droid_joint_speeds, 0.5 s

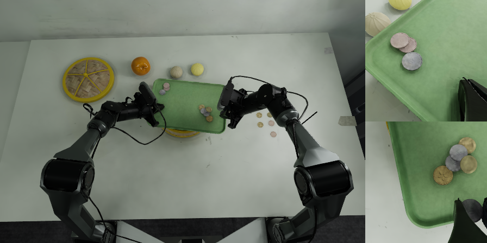R joints 11 108 -80 30 56 -73, 392 -129 112, 15 46 -88, 93 -36 -2, 23. L joints -8 111 -68 -70 39 104, 433 104 81, 38 -65 -66, -86 -51 0, 0. Camera 55 14 912, 36 1 -93, -2 -100 -2

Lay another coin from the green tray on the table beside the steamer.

[-0.33, -0.25, 0.48, 0.10, -0.20, -0.20, 0.80, 0.00, 0.00, 0.00, 0.00, 0.00, 0.00, 1.00]
